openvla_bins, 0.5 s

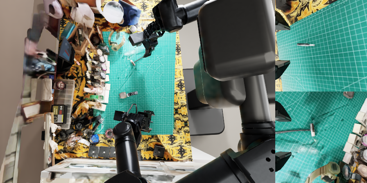R 24 -225 996, -34 33 88, -46 -87 15, 65. L 67 156 935, 41 19 89, 20 -97 12, 65. Camera 1011, 0 -16 -99

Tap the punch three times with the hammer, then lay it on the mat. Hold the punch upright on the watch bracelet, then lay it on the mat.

128 128 128 128 128 128 155 128 128 128 128 128 128 156
